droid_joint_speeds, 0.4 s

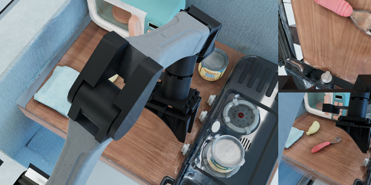R joints -9 129 98 -88 14 -98, 300 -135 60, -52 -16 -84, 85 -1 -52, 37. Camera 39 -173 823, 35 21 -91, 51 -86 0

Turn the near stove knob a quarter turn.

[0.02, 0.07, -0.01, 0.00, 0.10, -0.01, 0.50]
